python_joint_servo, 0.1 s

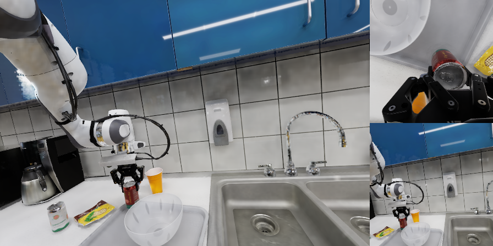R joints 4 19 5 -119 0 138 -7, 577 93 112, -1 3 -100, -22 97 3, 58. Camera 46 -308 430, 97 22 -11, 20 -97 -14
arm.servo_j([0.063, 0.325, 0.090, -2.083, 0.001, 2.406, -0.123])
arm.gripper.move(0.058)

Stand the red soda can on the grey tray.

arm.servo_j([0.081, 0.312, 0.089, -2.127, -0.033, 2.443, -0.097])
arm.gripper.move(0.018)
